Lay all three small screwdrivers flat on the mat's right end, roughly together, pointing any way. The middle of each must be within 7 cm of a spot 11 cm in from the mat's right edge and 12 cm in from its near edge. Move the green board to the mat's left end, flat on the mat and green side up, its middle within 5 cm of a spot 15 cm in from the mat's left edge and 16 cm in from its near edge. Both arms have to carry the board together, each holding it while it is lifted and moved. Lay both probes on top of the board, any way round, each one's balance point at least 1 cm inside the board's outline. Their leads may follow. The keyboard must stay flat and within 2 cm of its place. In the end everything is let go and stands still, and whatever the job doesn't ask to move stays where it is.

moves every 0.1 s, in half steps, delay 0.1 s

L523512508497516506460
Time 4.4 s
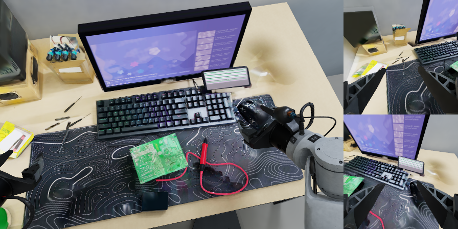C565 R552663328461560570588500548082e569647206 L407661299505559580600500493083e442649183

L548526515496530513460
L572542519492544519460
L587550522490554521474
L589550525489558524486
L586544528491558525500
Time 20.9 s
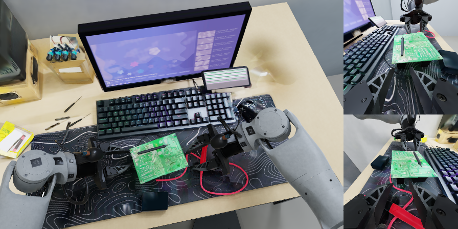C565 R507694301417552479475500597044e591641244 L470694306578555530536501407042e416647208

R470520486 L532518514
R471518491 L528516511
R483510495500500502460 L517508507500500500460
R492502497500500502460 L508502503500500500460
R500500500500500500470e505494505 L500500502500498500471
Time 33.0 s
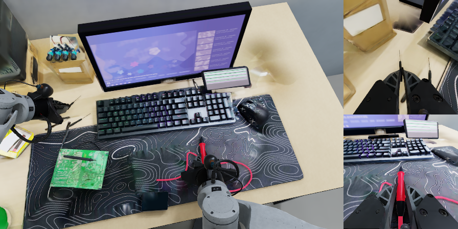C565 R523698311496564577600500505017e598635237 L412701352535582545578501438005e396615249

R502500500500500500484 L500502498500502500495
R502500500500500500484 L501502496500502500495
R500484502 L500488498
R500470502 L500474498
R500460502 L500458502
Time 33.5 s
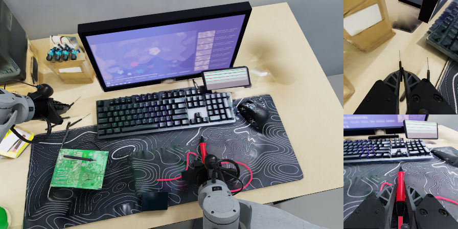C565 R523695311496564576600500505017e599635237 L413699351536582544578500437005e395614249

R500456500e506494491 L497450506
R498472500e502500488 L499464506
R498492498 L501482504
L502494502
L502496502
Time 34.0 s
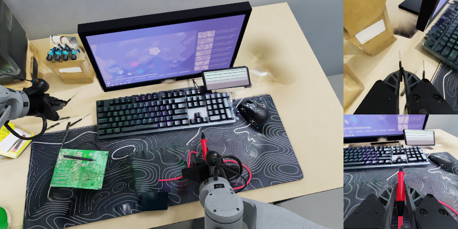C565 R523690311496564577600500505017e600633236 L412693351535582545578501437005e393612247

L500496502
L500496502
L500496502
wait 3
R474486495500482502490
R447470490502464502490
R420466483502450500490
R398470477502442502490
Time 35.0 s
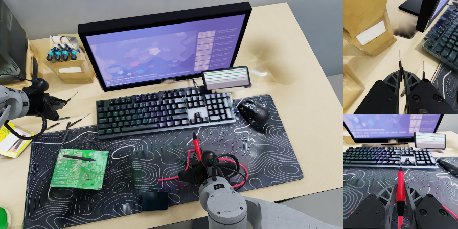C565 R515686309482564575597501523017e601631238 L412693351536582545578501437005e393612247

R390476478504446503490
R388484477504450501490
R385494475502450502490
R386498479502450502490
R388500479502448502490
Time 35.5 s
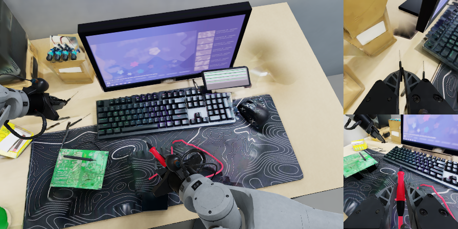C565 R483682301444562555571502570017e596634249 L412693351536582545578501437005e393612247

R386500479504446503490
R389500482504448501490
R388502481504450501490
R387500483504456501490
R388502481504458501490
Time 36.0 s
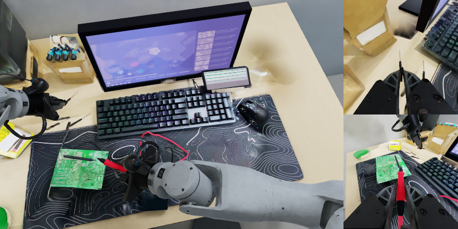C565 R456682295425560527536502593017e584638263 L412693351536582545578501437005e393612247

R398502481504454501490
R411504486504452501490
R436506496504458501490
R455512500504464501490
R477522504502480498490
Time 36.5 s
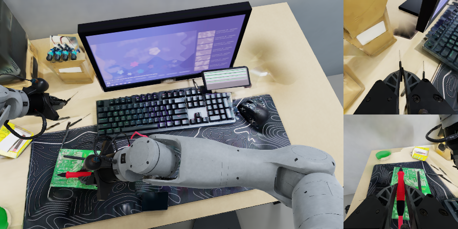C565 R433682289419558496495501600017e566637279 L412693351536582545578501437005e393612247

R489526506
R498518502500500498524
R500508500500500500524
R502504500500500500519
R502504500
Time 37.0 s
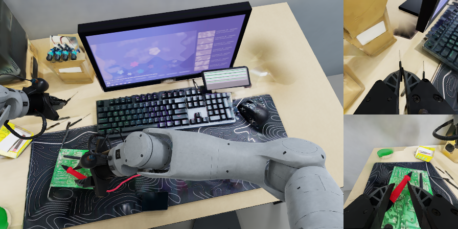C565 R431685290419559492490500600038e562635283 L412693351536582545578501437005e393612247

R502504498
R502504498
R502504500
hold
hold
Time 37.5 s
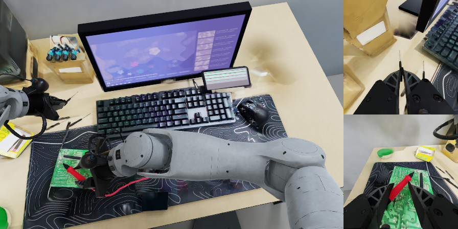C565 R431685290419559492490500600040e562635282 L412693351536582545578501437005e393612247

hold
hold
R500500500500500500518
R500500500500500500518
R500500500500500500510
hold
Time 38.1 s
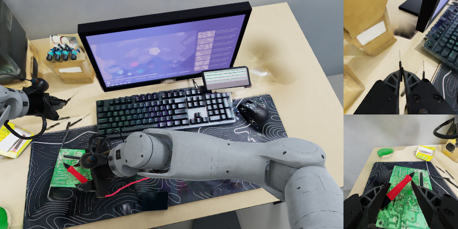C565 R431686290420559492490500600056e562635283 L412693351536582545578501437005e393612247

hold
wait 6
R510472502
R522442504
R564440518502510502513
R603458525502518502513
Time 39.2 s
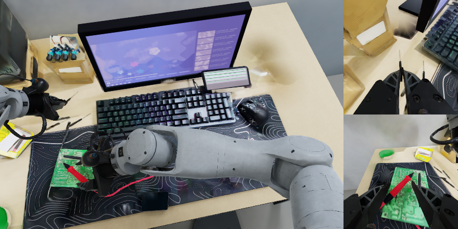C565 R437678291419558494493500600062e571632281 L412693351536582545578501437005e392611247

R628478524500516500507 L521480496500502500495
R628474522500512500500 L540460491500506500495
R627474525502512500500 L574440487500514500495
R627476525502514502500 L590432484500516500495
R630478524500514502500 L613438482502518500495
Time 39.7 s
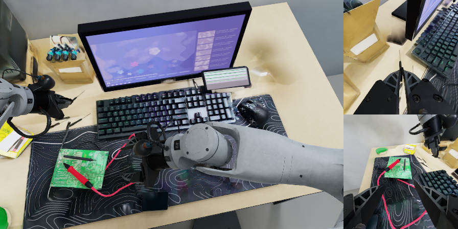C565 R471673298419558505506500600069e597618270 L425683348539583541573500432005e391610245

R630480524500514500500 L620450477502518500495
R629478526500516498500 L629470473502520498495
R629480526500516498500 L633482474502518498495
R631480526502514500500 L638494468500518498495
R631482526500514500500 L642498469500518498495
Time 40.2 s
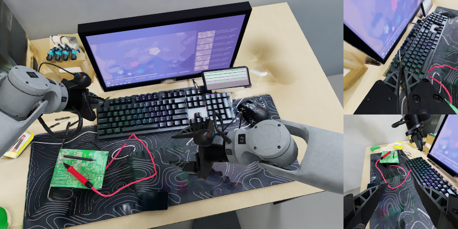C565 R504667305419557516520500598069e614593254 L455676342544582536563501422005e393611248

R633484529500516498500 L640500469498518498495
R633484529501516496500 L640500469498520498495
R635486527498516498500 L638500468500518500495
R635486527500516498500 L638502466500518500495
R637488527500516498500 L641502465500520498495
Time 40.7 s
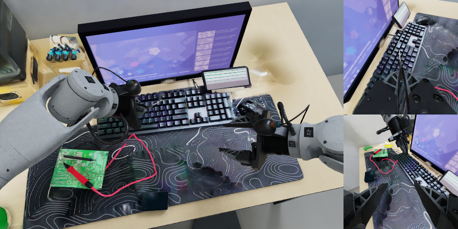C565 R537662312422557527533500594069e617572243 L488675336549582529551500414005e404618257

R635486527498516498500 L638502466500520500495
R637486527498516498500 L638504466500518500495
R635486527500516498500 L638502468500516500495
R637488527500516498500 L634510468500516500495
R635486527500516498500 L636514468500518498495e586504540
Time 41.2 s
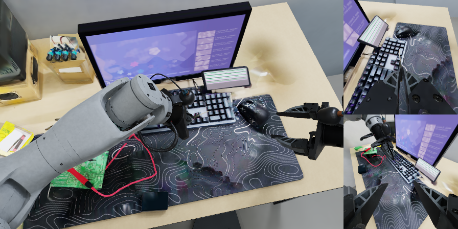C565 R571657319426556537545500589069e616564238 L521676329553582522538501408005e422624267

R627486527500516498500 L630534467500518500495e589498537
R616488523498516498500 L622546469500520502495
R582492517498510498500 L605566472500518502495
R555496510500506498500 L589578478502518500495
R523498506 L561572481500514502495
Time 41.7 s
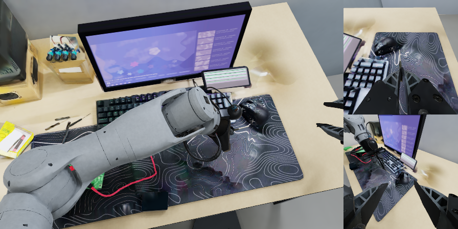C565 R596653324431557545555500584069e616565239 L549689323556581514524501403005e442625273

R508502501 L539558485498508502495
L522538492
L510532492
L505518495500502502514
L503510494500502502512
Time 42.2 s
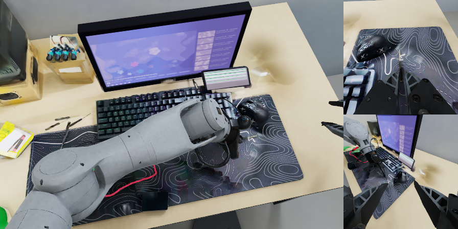C565 R597654324432558545555500583069e616565239 L554698322556582512520500402006e451626273

L503502496502500500509
hold
L501502496
hold
hold
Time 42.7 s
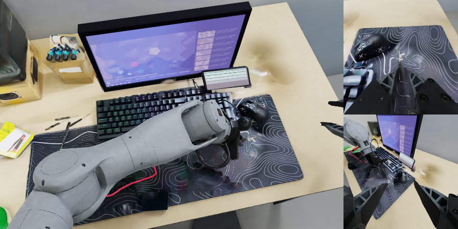C565 R597654324432557545555500584069e616565239 L554698321556582512520501402016e451626273

hold
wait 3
L490472500500500500509
L482444501500498500509
L451416511500494498505
L424406513500490498500
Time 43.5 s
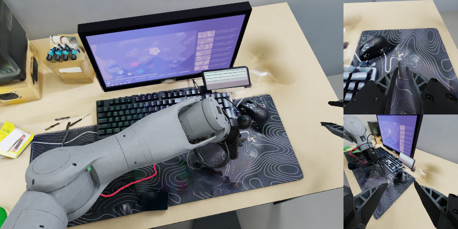C565 R597654324432557545555500584069e616565239 L550689320556582512521500402025e444625272

L397418520502488500500
L387434518502488498500
L372458519500488500500
L367474518500488500500
L363486517500488500500
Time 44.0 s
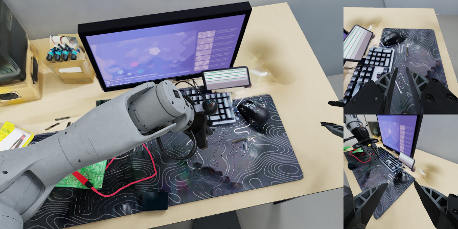C565 R597654324432557545555500584069e616565239 L522675324554582518531500405025e420620268

L363494515500488500500e402462456
L361498517500488500500e409458451
L359500517502488502500
L359502515502488502500
L363500513500488502500
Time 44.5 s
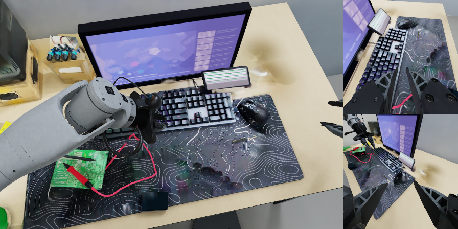C565 R597654324432557545555500584069e616565239 L488674327553582523540500408025e399612255

L361500515500488502500
L359500517500488502500
L357504516500486502500
L359502517500486502500
L359508513500488502500
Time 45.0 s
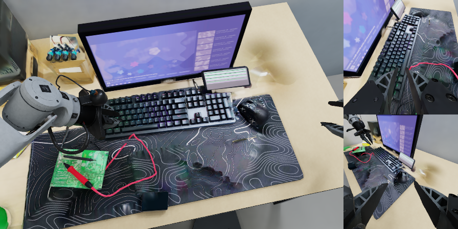C565 R597654324432557545555500584069e616565239 L458674330551582527547500412025e388605244

L359510515500488502500e483496460
L363530513500486502500e491510470
L372546513500484500500
L391568504498486500500
L409574506498488500500
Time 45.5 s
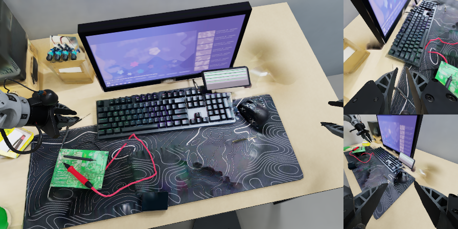C565 R597654324432557545555500584069e616565239 L423682334547582534557502418025e385605237

L453570502496494499500
L483554503
L502528502
L502512498
L500502500
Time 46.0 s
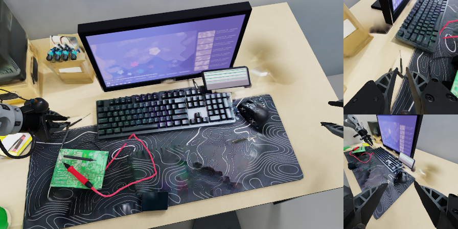C565 R597654324432557545555500584069e616565239 L417693334546582534559500419025e388609239

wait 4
L509514508500498500496
L516528515
L520532512
L517528509
L509524506
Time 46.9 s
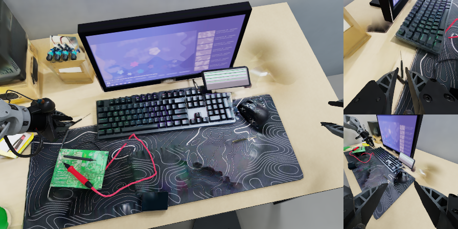C565 R597654324432557545555500584069e616565239 L420698337546582534560500420021e390611242

L504522503
L500514500500500500478
L500506500500500500478
L500502500500500500491
L500502500500500500495
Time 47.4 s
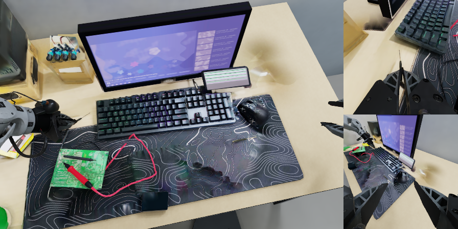C565 R597654324432557545555500584069e616565239 L420701338546582534559500420005e391613243

L498502500500500500495
L498502500500500502495
L498486498
L500472498
L498458502
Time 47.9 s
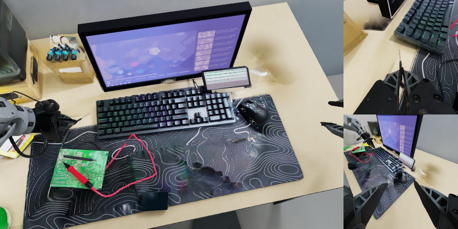C565 R597654324432557545555500584069e616565239 L420699337545583534559500420005e391612243

L499450506
L499464506
L501482506
L502494502
L502494502
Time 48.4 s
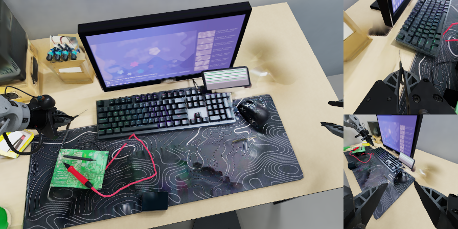C565 R597654324432557545555500584069e616565239 L420693337545582534559501419005e389610241

L502494502
L502494502
L500494502
L500496502
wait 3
L508472499500502498495
L519446497500504498495
L543422496502508500495
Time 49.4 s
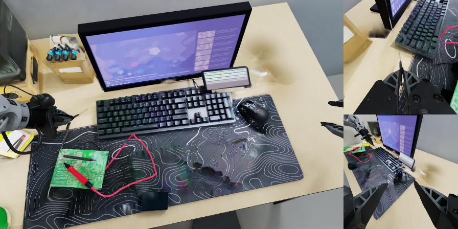C565 R597654324432557545555500584069e616565239 L421690337546582533559500419005e388609241

L567412492502512500495
L598426487502514500495
L613446484502512500495
L628474477500512498495e512524512
L632488478500512498495e521536520
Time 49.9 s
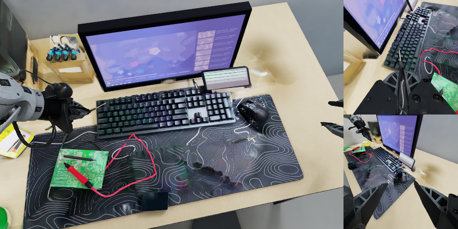C565 R597654324432557545555500584069e616565239 L442673334548582530552500415005e387605240

L637502474500512498495
L637504474500514500495
L637502474500514500495
L637502472500512498495
L640504471498512498495
